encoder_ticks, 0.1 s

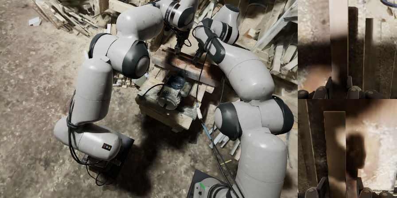R joints 27 55 -6 -58 17 106 112, 664 44 250, -18 14 -97, -98 6 19, 49. L joints 3 47 -19 -73 7 108 -102, 676 156 249, -21 -8 -97, 98 -6 -20, 24. Camera 46 79 1093, 30 13 -95, 41 -91 0
2357,2673,1983,1389,2245,3250,3320,49,2077,2583,1835,1212,2125,3275,885,24

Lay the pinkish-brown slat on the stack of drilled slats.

2355,2678,1982,1409,2243,3231,3329,49,2084,2574,1830,1189,2124,3295,894,0
